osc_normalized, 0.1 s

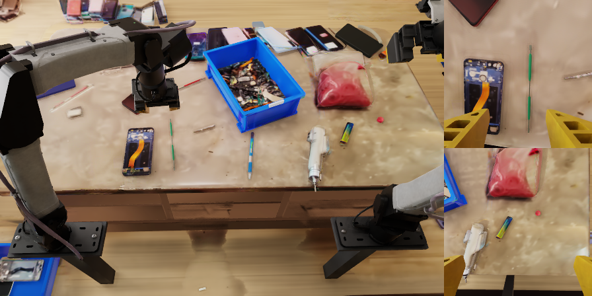R 273 -422 297, 44 0 -90, 1 -100 1, 94. L 292 152 129, 23 7 -97, 13 -99 -3, 50. Camera -251 7 727, 57 -2 -82, -2 -100 1

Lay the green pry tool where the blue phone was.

[0.000, 0.000, 0.000, 0.000, 0.000, 0.000, -1.00, 0.000, 0.000, 0.000, 0.000, 0.000, 0.000, -0.06]
